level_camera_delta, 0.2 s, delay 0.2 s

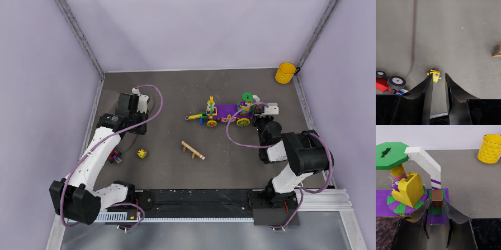R 291 838 546, 0 1 100, 100 1 0, 16. L -225 784 430, 13 83 55, 97 0 -24, 17. Camera 954, -4 87 49, 100 4 0

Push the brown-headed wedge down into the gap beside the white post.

R500500500500500500514 L499499498498498499540
